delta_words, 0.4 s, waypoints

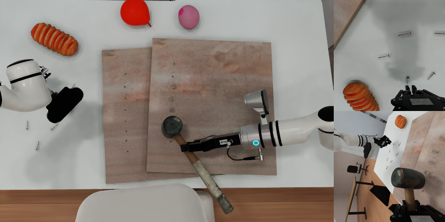R 76 779 84, -89 45 -11, 40 86 30, 24. L -340 847 270, -32 90 29, -67 0 -74, 10. Camera 881, 3 98 22, 100 -3 0

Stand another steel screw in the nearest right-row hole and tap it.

R right 2 down 10 tipaway 1 cw 1 tipright 1 close 24 L right 1 down 1 near 1 tipaway 0 close 1
